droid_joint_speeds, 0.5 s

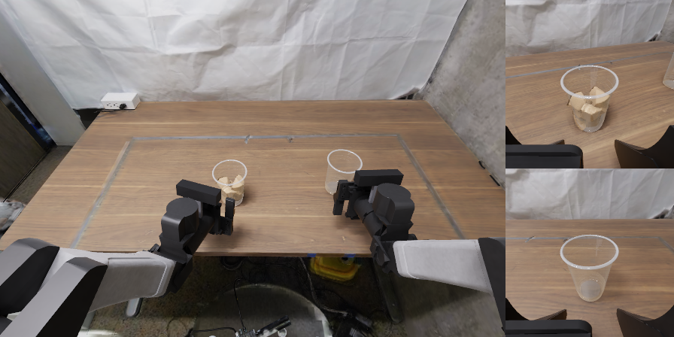R joints 2 96 32 46 0 0, 429 -235 66, 95 3 -30, 3 -100 0, 73. L joints -18 95 29 48 0 0, 395 120 60, 91 -30 -30, -31 -95 -1, 74. Camera 21 21 618, 69 1 -73, 0 -100 -1

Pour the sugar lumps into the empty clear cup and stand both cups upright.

[-0.01, 0.00, 0.00, 0.00, -0.01, 0.00, 0.00, 0.00, -0.01, 0.00, 0.00, 0.01, 0.00, 0.00]
